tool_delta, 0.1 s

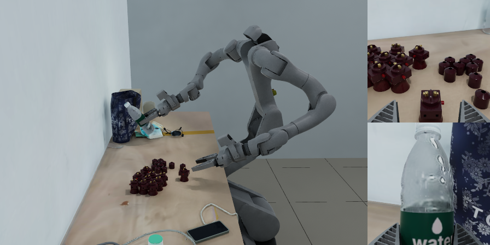R -242 698 1948, -87 48 -15, -18 -2 98, 61. L 61 763 1510, -87 43 23, 26 0 97, 71. Camera 853, 0 34 94, 100 0 0

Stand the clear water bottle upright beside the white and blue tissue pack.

R475501478498521502481 L500500500500500500499
